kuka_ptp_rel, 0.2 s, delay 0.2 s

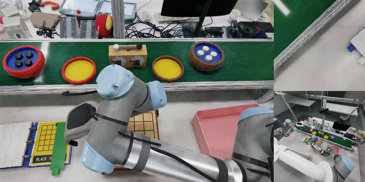R joints 31 -24 83 -226 -119 -118, 382 128 -53, -51 4 -86, 25 96 -10, 60, tips -33 92 207, -31 167 206, -24 122 123, -45 121 109, -64 116 91. L joints -79 -125 -126 73 119 118, 580 428 224, -7 -20 -98, 88 -48 4, 42, tips 40 102 198, 35 158 200, 26 121 120, 47 120 105, 66 113 87. Camera 194 -24 623, 52 -8 -85, -7 -100 5

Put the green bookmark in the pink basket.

R: PTP_REL {A1 -1.73, A2 5.26, A3 -10.75, A4 6.33, A5 -2.76, A6 -0.97}
R: GRIP(47.0)
R: SET_thumb({thumb_x -0.3, thumb_y 1.4, thumb_z -0.4})
R: SET_index({index_x -0.3, index_y -1.5, index_z -0.4})
L: PTP_REL {A1 -0.15, A2 0.61, A3 -0.17, A4 -0.95, A5 0.32, A6 -0.33}
L: GRIP(51.2)
